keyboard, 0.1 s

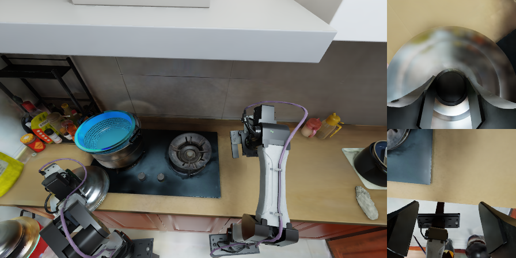R 217 570 356, -1 88 47, 100 -2 6, 87. L -586 773 315, -67 46 58, 64 -4 77, 42. Camera 873, 1 76 65, 100 -1 0

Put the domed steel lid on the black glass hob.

L> d4 r6 l1 z23
